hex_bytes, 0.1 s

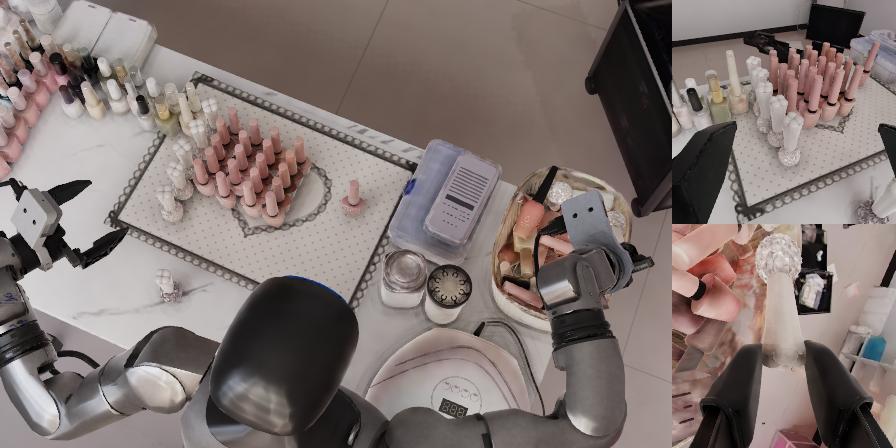R 364 1183 424, 44 78 44, 81 -55 17, 23. L -300 1160 479, 75 23 62, 64 -4 -77, 82. Camera 1320, 0 93 37, 100 0 0

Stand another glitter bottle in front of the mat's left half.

800800800800800800FFF800800800800800800000
